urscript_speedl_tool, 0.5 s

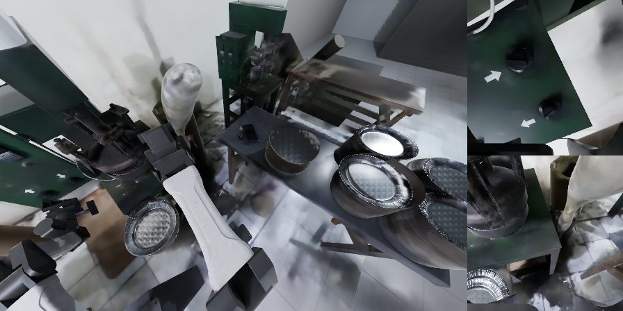R -223 441 266, -46 65 60, 80 1 60, 74. L -872 639 157, -69 1 72, -32 89 -32, 62. Camera 674, 0 82 57, 100 0 0

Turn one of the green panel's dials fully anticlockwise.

speedl(in_tool([0.000, 0.000, 0.000, 0.00, 0.00, 0.00]), a=5) # right
rq_move(1) # right
speedl(in_tool([-0.002, 0.007, 0.037, 0.00, 0.00, 0.00]), a=5) # left
rq_move(34) # left
